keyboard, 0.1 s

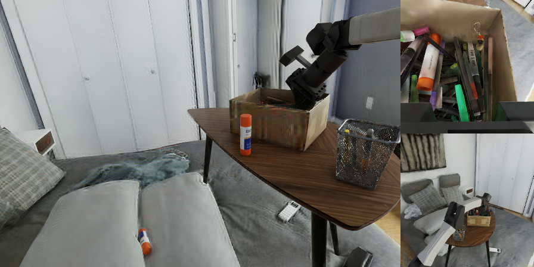R 298 244 718, -38 77 51, 65 -17 74, 23. Camera 304, -2 39 92, 100 6 0

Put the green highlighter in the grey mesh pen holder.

> f1
